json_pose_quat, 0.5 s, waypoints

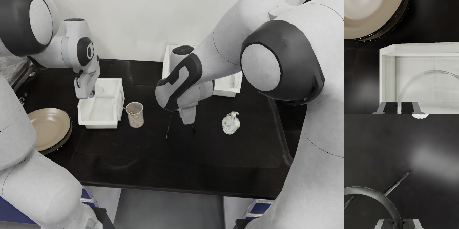R 413 -14 128, 0 -1 -100, -94 -34 0, 8. L 448 345 166, -19 -2 -98, 98 8 -19, 3. Camera -212 -21 811, 66 4 -75, 7 -100 1
{"right": {"position": [0.413, -0.014, 0.128], "rotation": [0.003, 0.819, -0.574, 0.004], "gripper": 0.008}, "left": {"position": [0.448, 0.345, 0.166], "rotation": [0.066, -0.675, -0.732, 0.071], "gripper": 0.003}}

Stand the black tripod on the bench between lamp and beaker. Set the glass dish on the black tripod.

{"right": {"position": [0.407, -0.015, 0.126], "rotation": [0.001, 0.817, -0.576, -0.002], "gripper": 0.030}, "left": {"position": [0.451, 0.346, 0.163], "rotation": [0.068, -0.675, -0.731, 0.070], "gripper": 0.000}}
